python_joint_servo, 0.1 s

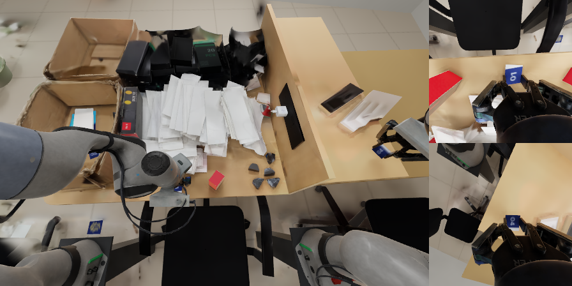R joints -24 -36 -1 -154 -2 117 35, 307 -601 272, -2 0 -100, 86 50 -2, 40. L joints -18 17 -28 -148 32 162 -74, 268 113 11, 2 1 -100, 2 100 1, 46. Camera 124 -26 793, 40 -4 -92, -4 -100 3
right.servo_j([-0.424, -0.632, -0.026, -2.683, -0.037, 2.044, 0.617])
right.gripper.move(0.040)
left.servo_j([-0.308, 0.300, -0.494, -2.591, 0.560, 2.833, -1.297])
left.gripper.move(0.046)

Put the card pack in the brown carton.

right.servo_j([-0.424, -0.632, -0.026, -2.683, -0.037, 2.045, 0.617])
right.gripper.move(0.000)
left.servo_j([-0.185, 0.167, -0.660, -2.634, 0.321, 2.757, -1.126])
left.gripper.move(0.006)
